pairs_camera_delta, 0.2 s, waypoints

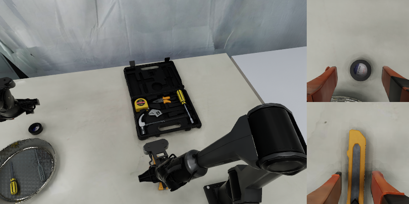R 25 241 691, -10 31 94, 96 -22 18, 37. L -483 40 718, -19 25 95, 92 -30 27, 61. Camera 717, 2 -62 -78

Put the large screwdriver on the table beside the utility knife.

R: position x=-14 y=-83 z=-7 rotation rx=-1.7 ry=+4.9 rz=+0.1 grip=+1 | L: position x=+0 y=+0 z=+0 rotation rx=+0.1 ry=+0.0 rz=-0.1 grip=+1
